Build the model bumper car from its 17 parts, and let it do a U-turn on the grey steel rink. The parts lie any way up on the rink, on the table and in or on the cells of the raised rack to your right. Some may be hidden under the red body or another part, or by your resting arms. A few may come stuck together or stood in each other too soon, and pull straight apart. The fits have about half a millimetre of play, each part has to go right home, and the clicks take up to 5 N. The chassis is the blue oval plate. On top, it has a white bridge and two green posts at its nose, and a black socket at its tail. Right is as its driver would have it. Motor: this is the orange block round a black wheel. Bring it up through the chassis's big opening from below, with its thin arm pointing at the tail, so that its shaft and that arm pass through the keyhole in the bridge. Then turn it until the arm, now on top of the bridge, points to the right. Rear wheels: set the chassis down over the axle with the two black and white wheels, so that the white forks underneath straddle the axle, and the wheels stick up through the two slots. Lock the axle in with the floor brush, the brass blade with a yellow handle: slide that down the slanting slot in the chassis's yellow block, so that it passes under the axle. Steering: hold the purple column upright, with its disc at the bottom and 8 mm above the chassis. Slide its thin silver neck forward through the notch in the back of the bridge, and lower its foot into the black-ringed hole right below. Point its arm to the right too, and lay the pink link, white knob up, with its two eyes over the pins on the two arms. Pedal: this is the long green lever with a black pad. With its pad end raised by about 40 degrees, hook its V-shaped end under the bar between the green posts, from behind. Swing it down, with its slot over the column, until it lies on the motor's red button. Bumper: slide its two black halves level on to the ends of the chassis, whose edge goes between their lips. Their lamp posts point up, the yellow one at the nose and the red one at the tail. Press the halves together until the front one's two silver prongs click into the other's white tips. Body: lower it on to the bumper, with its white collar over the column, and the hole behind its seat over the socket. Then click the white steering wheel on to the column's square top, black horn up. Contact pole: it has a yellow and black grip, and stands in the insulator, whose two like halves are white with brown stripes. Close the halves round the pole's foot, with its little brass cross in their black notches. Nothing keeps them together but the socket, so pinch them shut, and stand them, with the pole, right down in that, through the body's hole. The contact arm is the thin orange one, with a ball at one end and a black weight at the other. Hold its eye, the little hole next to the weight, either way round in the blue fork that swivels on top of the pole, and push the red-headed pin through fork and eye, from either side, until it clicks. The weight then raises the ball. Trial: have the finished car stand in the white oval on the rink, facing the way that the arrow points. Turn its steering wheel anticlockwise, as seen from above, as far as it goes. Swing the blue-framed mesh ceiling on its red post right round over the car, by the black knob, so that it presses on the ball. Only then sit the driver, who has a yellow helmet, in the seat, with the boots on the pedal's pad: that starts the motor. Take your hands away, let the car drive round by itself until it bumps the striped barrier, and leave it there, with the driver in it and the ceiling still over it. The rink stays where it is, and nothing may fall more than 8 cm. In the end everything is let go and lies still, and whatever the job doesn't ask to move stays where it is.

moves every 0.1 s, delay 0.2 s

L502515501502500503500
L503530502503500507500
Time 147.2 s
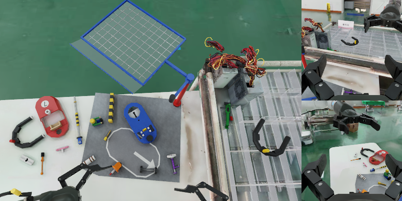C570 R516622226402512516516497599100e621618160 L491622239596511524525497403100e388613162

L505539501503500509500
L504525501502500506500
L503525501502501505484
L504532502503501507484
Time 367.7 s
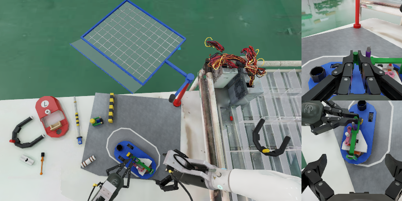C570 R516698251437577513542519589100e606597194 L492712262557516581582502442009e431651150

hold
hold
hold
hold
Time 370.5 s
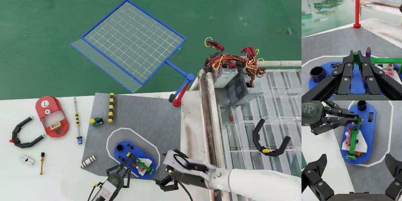C570 R516698251437577513542519589100e606597194 L492712261557516581582502442009e431651150

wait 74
L500500500500500500514
L500500500500500500510
L500500500500500500507
hold
hold
hold
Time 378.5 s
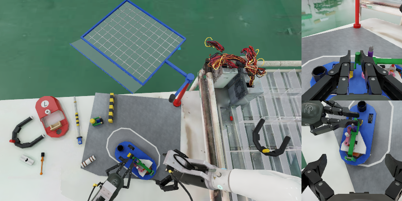C570 R516698251437577513542519589100e607597194 L492712261557516581582502442017e430651149

R509488501499507498500 L496499494
R517476502497514495500 L492498488
R528474507498513494493 L486499484
R534479508499510495493 L484498483
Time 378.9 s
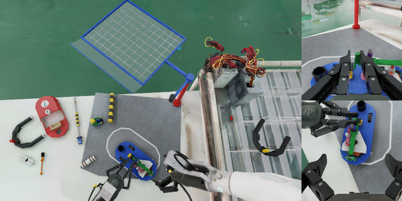C570 R518694250441579517552522583100e610592192 L492712259557515580581501442017e429651147

R535484505498510496495 L485497483
R535485503498509497490 L493495489498502501521
R536486503498508497491 L498493495497504502521
R538488503498509498493 L501491497498505503514
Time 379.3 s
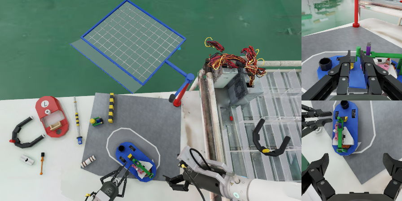C570 R531686252448582522564521574092e616582188 L487710253558516580581501441023e423649141

R523493502499505499500 L501497496499503502500
R524494501499505498491 L502500495498503502522
R531491502499507498491 L504502495497504502522
R538489504499508498494 L503501495498505503515
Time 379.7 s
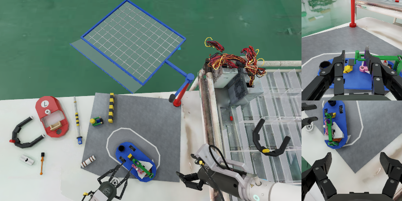C570 R542682253452584525571521567083e620578183 L488707253561519577578501438044e416645139

R525494501499505499500 L502501497499503502500
R524494502500505499491 L502505498499503502521
R530492502500507498491 L504510496498505502521
R538491504499508497493 L503511496498505502515
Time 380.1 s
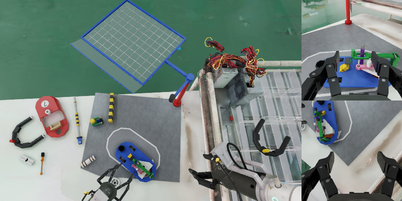C570 R553679254456585528577520561075e623576178 L489708251564523573575501434064e413643141

R524495501499505498500e506502491 L501506498499503502500
R524495502500505499491e507504488 L502509497498503502521
R531494501501506499491 L502513497498504502521
R539493503501509498494 L501515498498504502515
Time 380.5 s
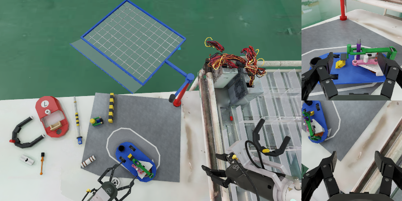C570 R564676255460586531582518554066e626575174 L490711250567526569571501430085e412643145

R524495503501506498500 L503509498
R524496501500505499491 L503502499
R531495501500506499491 L502501498
R539493503500509499494
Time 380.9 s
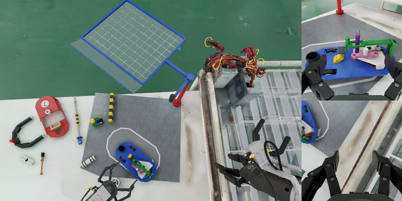C570 R575674256465587536587516546058e628575168 L490715250569528567569500428099e412643148

R524496502500505499500
R525497502500505499491
R532497501500507499491
R539496502500509499493
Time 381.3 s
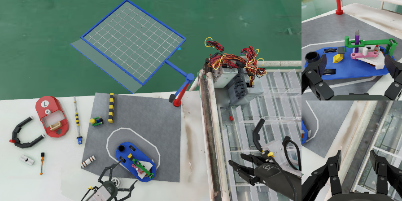C570 R587672257470587539591515539050e630575165 L490715250569528566569500428099e413643148

R524498501499505499500
R524498501500506499494
R531498502500508499494
R540499502500510499500
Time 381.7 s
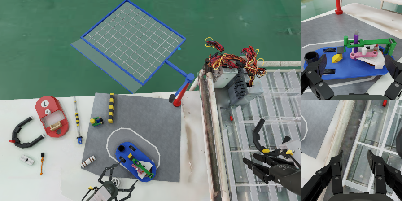C570 R598670258474587541594514530042e631574162 L490715249569528566569500428099e413643148

R524499501500506499500
R524501501501507499500
R531502502501510499500
R537503502501511499500
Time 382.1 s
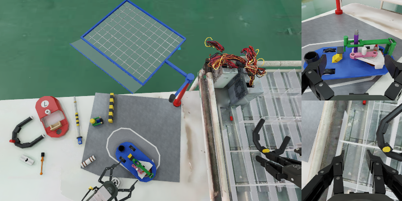C570 R609670259480587544597512520038e632575160 L490715249569528566569501428099e413643148

R522501502501507499500
R517505501501508500500
R516509502502510500500
R518511500502510499500
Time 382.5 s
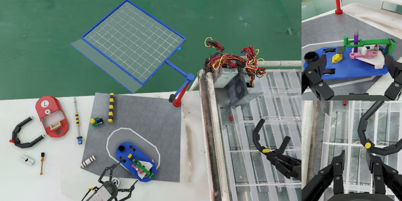C570 R619671260487587548599512507038e633576157 L490715249569528566569501428099e413643148

R513509499501507499500
R508508501501504499500
R504509502
R502509501500502500500
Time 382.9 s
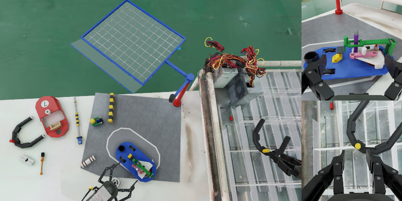C570 R624674261493586551599511496038e633577154 L490715249569528566569501428099e413643148

R502508501
R501508502500501499500
R501508502
R501505501500501500500
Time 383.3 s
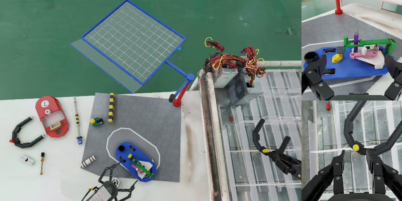C570 R625677262494585552599511493038e633578154 L490715249569528566569501428099e413643148

R501503500e500506500
R501502499
R502502498
R502501498
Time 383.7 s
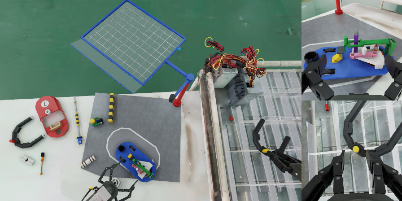C570 R625678262495585552599511493038e633579155 L490715249569528566569501428099e413643148

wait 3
R501509502500501500490
R501519505500501500490
R499521506499501500493
R498519507
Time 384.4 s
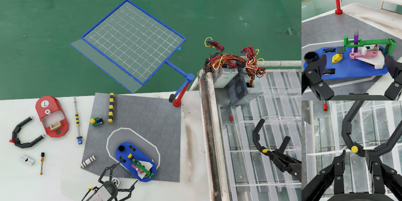C570 R626682263495585552599511492030e633580156 L490715249569528566569501428099e413643148

R497512507
R498507503
R499504503
R499505502
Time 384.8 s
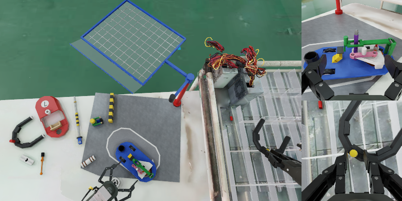C570 R625687265495586551599511491029e632581159 L490715249569528566569501428099e413643148

R499503501500500500472
R499502500500500500472
R499501500500500500482
R499502499500500500487
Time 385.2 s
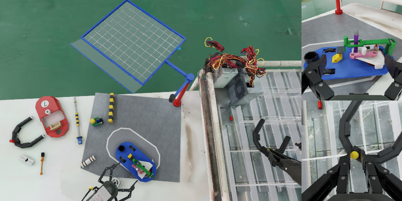C570 R625687266495586552599511491015e632581160 L490715249569528566569501428099e413643148

R499502499500500500487
R500502499500500500487
R500497498
R500491498
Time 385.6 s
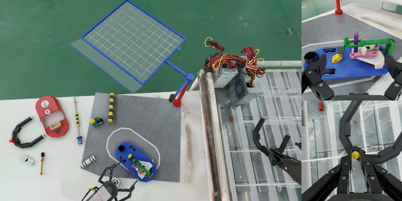C570 R625687267495585552599511491014e632581160 L490715249569528566569501428099e413643148

R500481499
R500473501
R500480502
R500492502
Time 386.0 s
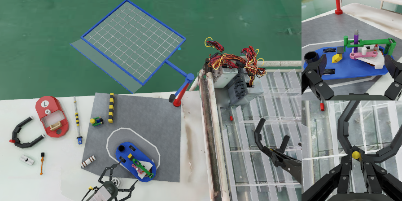C570 R625681265495586551599511491013e632580159 L490715249569528566569501428099e413643148

hold
hold
hold
hold
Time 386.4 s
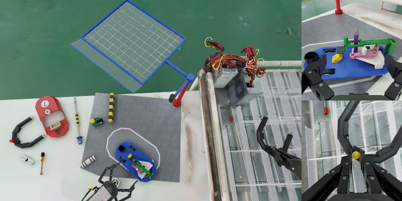C570 R625680266495586551599511491013e632579159 L490715249569528566569501428099e411642149

L485500503502503506500
L470500505503506511500
L467500507503505511500
L469501505503505512495
L468502503503506513495
L468501506503504511500
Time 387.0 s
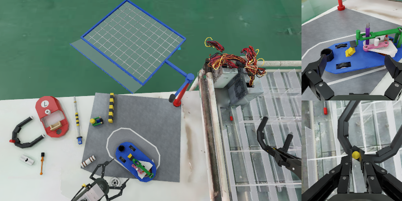C570 R625679266495586552599511491013e632579159 L481716251570536562562513422099e405637152

L468501505502504511493
L466502503502506513494
L468500506502504512495
L469500506501504512492
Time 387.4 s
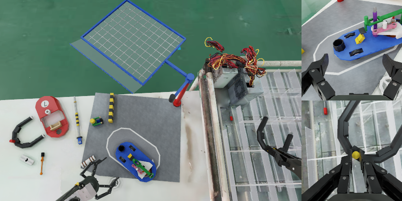C570 R625679266495586552599511491013e632579159 L468716253568545558552527419091e399630155

L467502503501506513493
L469500506502504511495
L470501504501504512493
L467502504501506514494
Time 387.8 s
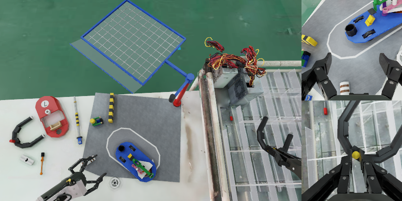C570 R625679266495586552599511491013e632579159 L456716256563554556542536417083e393622159

L469498507502504511500
L469500505501504512493
L467502503500505514494
L471498507501504511500
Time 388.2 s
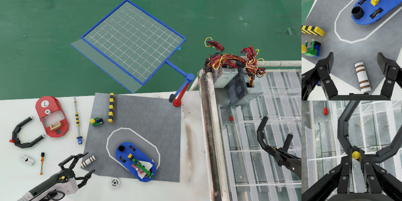C570 R625679266495586552599511491013e632579159 L445717256557564551529543414077e390615162

L471500505500504512493
L467502503500505514494
L471498506501504511495
L472500504500504512493
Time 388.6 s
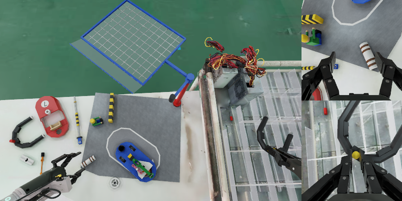C570 R625679266495586552599511491013e632579159 L433717259548573549515548414068e387609165

L467501504500506515494
L473498506501504511500
L473499505500504511493
L467501503499506515494
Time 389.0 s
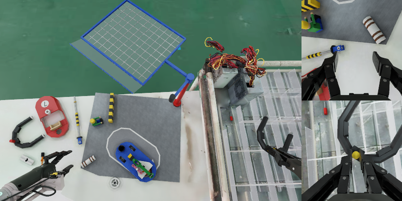C570 R625679266495586552599511491013e632579159 L422717262539580546501550413062e386602169

L475498506500504511500
L475498505500504511494e500494504
L468501503500506515494e501493506
L478499506501505510500
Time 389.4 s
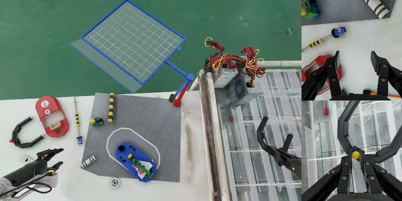C570 R625679266495586552599511491013e632579159 L411718262527586543488547413055e386598172

L478499505500505510494
L470500504499505515494
L480498505500504511500
L481499506500506510494
